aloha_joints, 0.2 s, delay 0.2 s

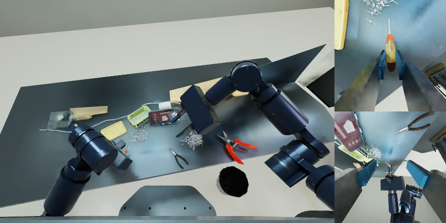R joints 144 -98 45 72 68 -91 -51, 437 -35 164, -21 61 -76, -94 -33 0, 57. L joints -82 -109 145 -118 25 118 -2, 362 197 44, 13 -6 -99, -60 -80 -3, 17. Torso joints 555. Base. Head 0 57. Camera 157 -1 720, 54 0 -84, 0 -100 0
[-1.423, -1.905, 2.523, -2.058, 0.440, 2.068, -0.037, 0.18, 2.516, -1.707, 0.793, 1.254, 1.181, -1.581, -0.887, 0.62, 0.555, 0.000, 0.000, 0.000, 0.000, 0.999]

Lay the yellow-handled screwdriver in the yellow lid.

[-1.645, -1.811, 2.255, -1.958, 0.146, 2.054, 0.316, 0.01, 2.516, -1.707, 0.793, 1.254, 1.181, -1.581, -0.886, 0.61, 0.555, 0.000, 0.000, 0.000, 0.000, 0.998]
